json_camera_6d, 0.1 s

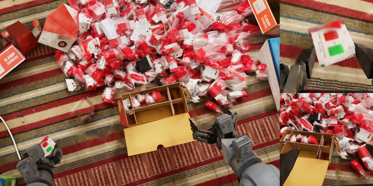R 196 58 1123, -35 -56 75, 91 -40 12, 101. L -309 190 1247, -11 -33 94, 89 -45 -5, 56. Camera 1328, 0 -26 -97
{"right": {"position": [0.196, 0.058, 1.123], "rotation": [-0.234, -0.722, -0.651, 0.906, -0.404, 0.123], "gripper": 0.101}, "left": {"position": [-0.309, 0.190, 1.247], "rotation": [-0.440, -0.828, -0.347, 0.891, -0.451, -0.052], "gripper": 0.056}}

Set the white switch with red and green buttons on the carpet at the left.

{"right": {"position": [0.196, 0.058, 1.123], "rotation": [-0.234, -0.722, -0.651, 0.906, -0.404, 0.123], "gripper": 0.101}, "left": {"position": [-0.310, 0.186, 1.246], "rotation": [-0.439, -0.825, -0.356, 0.891, -0.450, -0.055], "gripper": 0.016}}
